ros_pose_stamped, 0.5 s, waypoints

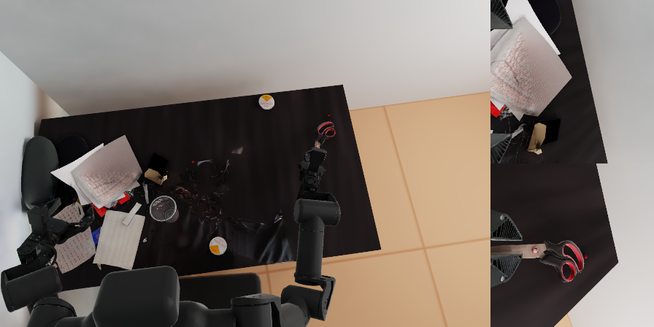R 550 -490 74, 73 -25 -64, -31 -95 1, 17. L 373 322 209, 78 -23 -58, -28 -96 0, 108. Camera 117 -212 1386, 30 -1 -95, -3 -100 0
right_pose: {position: {x: 0.5497, y: -0.4899, z: 0.0743}, orientation: {x: 0.895, y: -0.141, z: 0.418, w: 0.074}}
right_gripper: {position: 0.0167}
left_pose: {position: {x: 0.3725, y: 0.3216, z: 0.2089}, orientation: {x: 0.879, y: -0.124, z: 0.455, w: 0.067}}
left_gripper: {position: 0.1080}

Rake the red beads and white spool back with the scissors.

right_pose: {position: {x: 0.6156, y: -0.5116, z: 0.0541}, orientation: {x: 0.892, y: -0.145, z: 0.423, w: 0.075}}
right_gripper: {position: 0.0000}
